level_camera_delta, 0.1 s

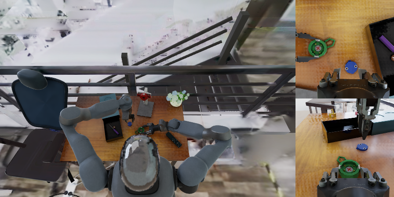R -67 1256 508, -86 50 8, 9 1 100, 52. L -164 1206 560, 0 100 -1, -100 0 2, 44. Camera 1268, -1 84 55, 100 1 0

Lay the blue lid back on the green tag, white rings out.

R500500500500500500459 L493503504500498500501
